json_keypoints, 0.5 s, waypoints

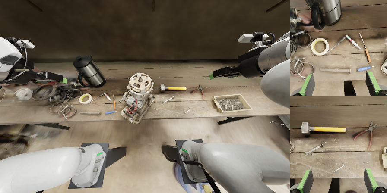R 350 -406 388, 49 -1 -87, 1 -100 1, 88. L 346 411 384, 48 2 -88, 0 -100 -2, 88. Camera 68 -19 697, 49 -1 -87, -3 -100 0
{"right": {"points": [291.6, -405.3, 492.8, 349.5, -352.3, 387.3, 350.8, -459.9, 388.9]}, "left": {"points": [288.9, 408.6, 490.0, 345.8, 357.0, 383.3, 346.1, 464.5, 385.6]}}

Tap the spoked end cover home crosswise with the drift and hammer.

{"right": {"points": [332.1, -372.8, 451.0, 396.4, -328.9, 345.0, 369.4, -432.9, 340.2]}, "left": {"points": [290.3, 419.8, 449.9, 326.4, 366.7, 336.7, 352.9, 463.4, 344.5]}}
